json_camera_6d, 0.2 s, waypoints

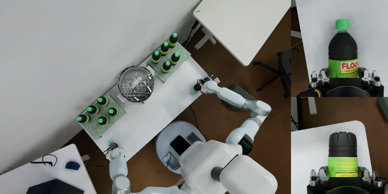R 514 -116 1592, 8 -14 99, 55 83 7, 65. L -246 474 1519, -14 22 96, 82 -52 24, 65. Camera 1594, 0 -13 -99
{"right": {"position": [0.514, -0.116, 1.592], "rotation": [0.831, -0.538, -0.141, 0.550, 0.832, 0.070], "gripper": 0.065}, "left": {"position": [-0.246, 0.474, 1.519], "rotation": [-0.555, -0.825, 0.106, 0.819, -0.520, 0.242], "gripper": 0.065}}

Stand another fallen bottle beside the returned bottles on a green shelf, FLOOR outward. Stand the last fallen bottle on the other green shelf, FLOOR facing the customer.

{"right": {"position": [0.513, -0.116, 1.575], "rotation": [0.831, -0.539, -0.140, 0.551, 0.831, 0.071], "gripper": 0.025}, "left": {"position": [-0.245, 0.472, 1.502], "rotation": [-0.556, -0.824, 0.106, 0.819, -0.521, 0.242], "gripper": 0.024}}
